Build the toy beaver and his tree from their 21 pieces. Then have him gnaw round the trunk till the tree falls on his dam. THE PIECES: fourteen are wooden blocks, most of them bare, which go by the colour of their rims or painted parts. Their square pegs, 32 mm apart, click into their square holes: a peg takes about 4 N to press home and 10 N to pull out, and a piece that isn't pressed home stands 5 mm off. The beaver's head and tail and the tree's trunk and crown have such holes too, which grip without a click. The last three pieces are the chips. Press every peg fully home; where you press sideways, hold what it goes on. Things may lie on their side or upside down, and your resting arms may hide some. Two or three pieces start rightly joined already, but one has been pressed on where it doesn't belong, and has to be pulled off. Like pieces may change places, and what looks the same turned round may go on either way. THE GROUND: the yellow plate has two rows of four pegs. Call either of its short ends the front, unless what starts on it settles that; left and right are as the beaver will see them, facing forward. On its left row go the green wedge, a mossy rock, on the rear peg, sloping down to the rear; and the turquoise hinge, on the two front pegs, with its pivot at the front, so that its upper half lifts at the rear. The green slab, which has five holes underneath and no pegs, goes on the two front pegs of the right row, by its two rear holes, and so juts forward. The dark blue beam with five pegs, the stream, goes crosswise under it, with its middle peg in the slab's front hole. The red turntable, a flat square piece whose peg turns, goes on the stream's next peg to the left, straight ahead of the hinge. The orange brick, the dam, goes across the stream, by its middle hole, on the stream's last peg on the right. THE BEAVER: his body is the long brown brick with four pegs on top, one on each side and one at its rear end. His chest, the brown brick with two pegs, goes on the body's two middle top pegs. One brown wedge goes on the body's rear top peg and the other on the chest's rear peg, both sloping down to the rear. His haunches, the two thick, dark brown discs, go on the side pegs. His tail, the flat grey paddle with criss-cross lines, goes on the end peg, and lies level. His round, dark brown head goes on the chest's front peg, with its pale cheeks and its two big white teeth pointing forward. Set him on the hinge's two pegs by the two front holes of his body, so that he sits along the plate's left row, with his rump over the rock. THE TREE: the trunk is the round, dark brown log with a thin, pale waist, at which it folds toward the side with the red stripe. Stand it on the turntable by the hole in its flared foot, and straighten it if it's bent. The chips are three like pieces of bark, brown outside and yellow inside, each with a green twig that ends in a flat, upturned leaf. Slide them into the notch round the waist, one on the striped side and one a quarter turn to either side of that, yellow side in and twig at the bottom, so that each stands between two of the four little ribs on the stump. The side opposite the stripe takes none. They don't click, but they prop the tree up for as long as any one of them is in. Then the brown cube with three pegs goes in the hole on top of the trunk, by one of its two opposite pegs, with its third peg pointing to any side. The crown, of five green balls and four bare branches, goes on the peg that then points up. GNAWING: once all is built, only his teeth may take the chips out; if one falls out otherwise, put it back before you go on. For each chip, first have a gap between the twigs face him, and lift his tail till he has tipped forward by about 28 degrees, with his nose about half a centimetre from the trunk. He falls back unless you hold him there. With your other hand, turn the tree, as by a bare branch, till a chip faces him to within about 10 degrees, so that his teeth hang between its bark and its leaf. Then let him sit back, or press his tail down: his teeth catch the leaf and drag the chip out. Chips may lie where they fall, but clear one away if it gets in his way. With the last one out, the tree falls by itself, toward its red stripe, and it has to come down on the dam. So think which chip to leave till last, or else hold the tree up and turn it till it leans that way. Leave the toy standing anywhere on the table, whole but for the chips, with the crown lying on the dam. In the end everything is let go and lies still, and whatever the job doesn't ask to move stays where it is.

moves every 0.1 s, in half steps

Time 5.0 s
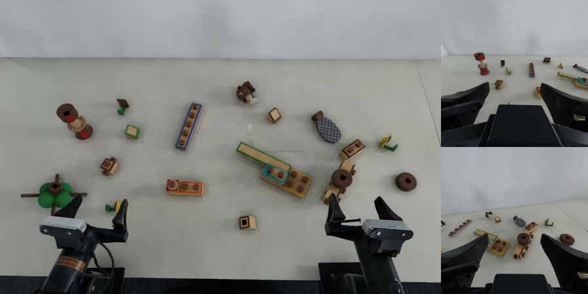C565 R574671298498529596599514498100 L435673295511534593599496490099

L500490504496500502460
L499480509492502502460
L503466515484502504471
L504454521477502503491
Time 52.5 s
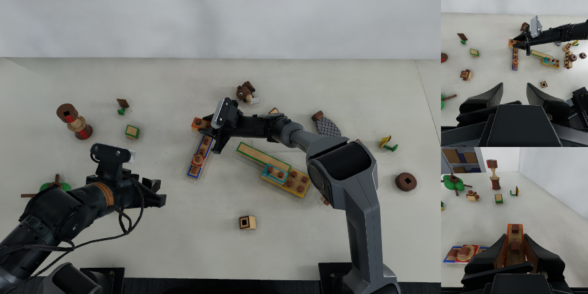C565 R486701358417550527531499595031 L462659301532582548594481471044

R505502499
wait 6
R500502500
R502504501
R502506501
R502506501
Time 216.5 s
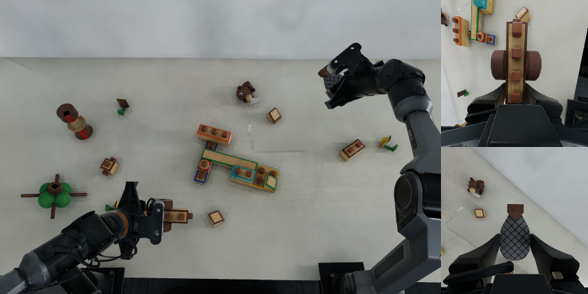C565 R574669373484583554578477559055 L453690290512593535503535406031

R432316521547480490490 L471522490461410491490
R427318511547476490490 L476518489467422493490
R417322496549474491490 L485512489477442496490
R410324488550470489490 L492506493483458497490
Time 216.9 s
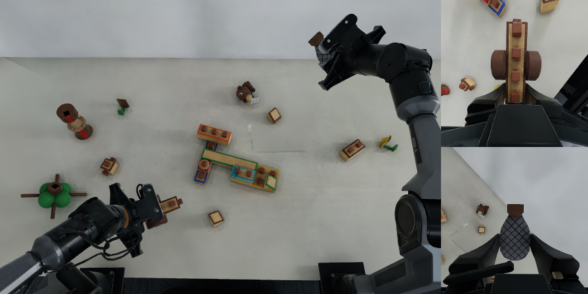C565 R562643375479569569568459561055 L449694288502598521541518411031

R399332474550468489490 L498502496490476497490
R393334466552464490490 L502500501495488497490
R382350448551460492490 L503498502497494498490
R375362437549456491490 L503498502
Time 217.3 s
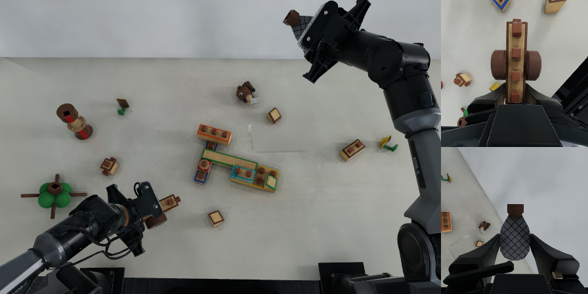C565 R543621369466552578550440562055 L449694288502598519547516413031

R362396423543452490490 L503498502
R356428413537448487490 L503498502
R359482408526446483490
R366524409516446479490
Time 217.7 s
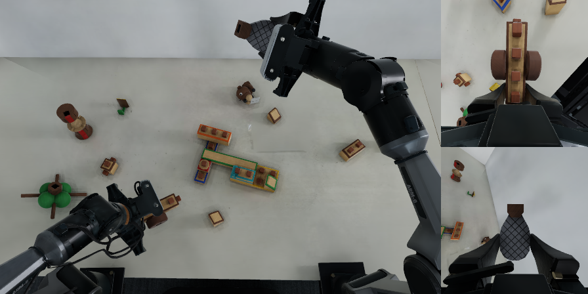C565 R522613357449543574528427562055 L449694288502598518548515413031

R380570415507450476490
R395594421500452477490
R416614429491458476490
R430626434486462476490
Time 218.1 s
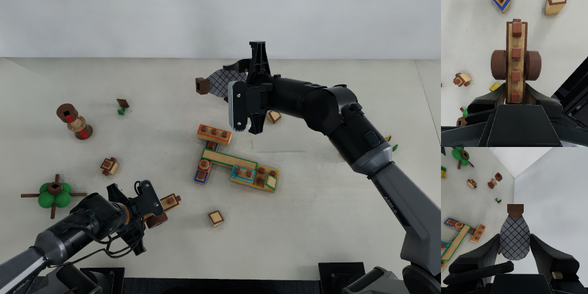C565 R502632342436555554494426567055 L449694288502598518548515414031

R445646439480468475490
R454658439475470472490
R469660441469472473490
R479660440467474474490
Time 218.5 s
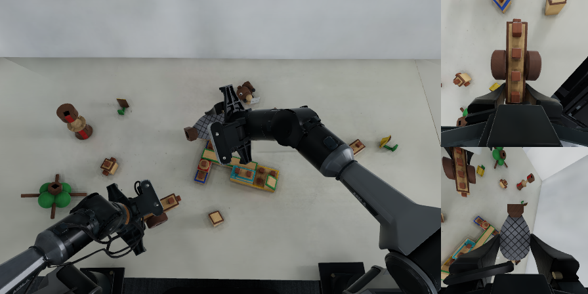C565 R495658332439571534471440574055 L449694288502598518548515414031

R491664435460478473490
R500664431456480472490
R508658433451486472490
R512652435450490474490
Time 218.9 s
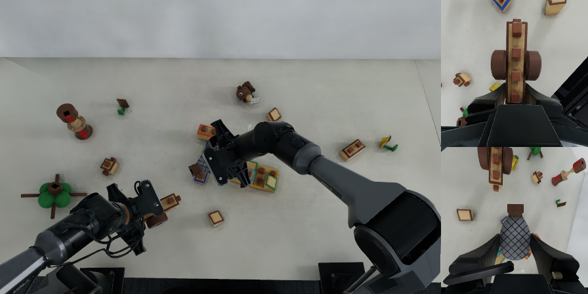C565 R495686323450586509455465582055 L449694288502598518548515414031

R494612439459496479490
R474576441467500486490
R462532450479502492490
R461504464489500498490
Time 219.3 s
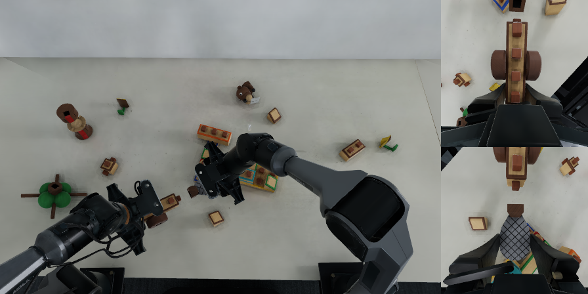C565 R492699314457590494452483586055 L449694288502598518548515414031

R473492482
R486490492
R494492499
R496494500
